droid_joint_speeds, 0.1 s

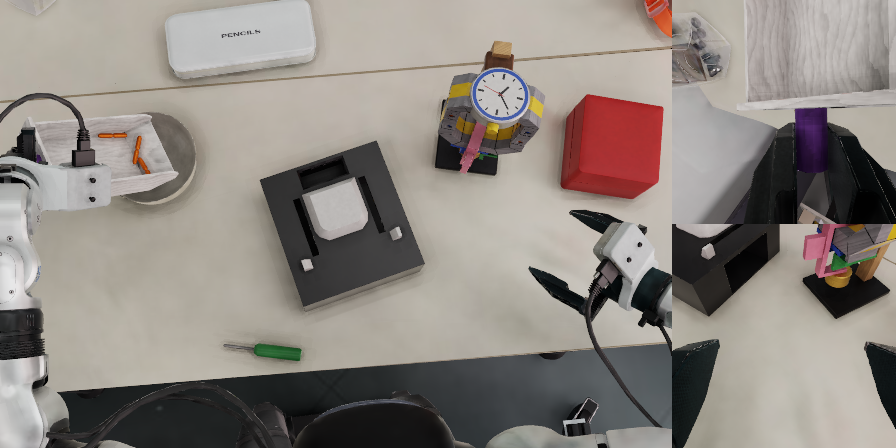R joints -37 -109 85 -1 91 -42 45, 239 -258 112, 63 63 -45, 70 -71 -1, 83. L joints -81 79 -56 24 16 -1 -61, 389 333 183, 56 22 -80, -83 19 -53, 16. Camera 93 22 938, 24 -3 -97, -12 -99 0

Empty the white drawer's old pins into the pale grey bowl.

[0.00, 0.00, 0.00, 0.00, 0.00, 0.00, 0.00, 0.00, -0.41, -0.36, -0.23, 0.13, 0.53, -0.24, -0.23, 1.00]
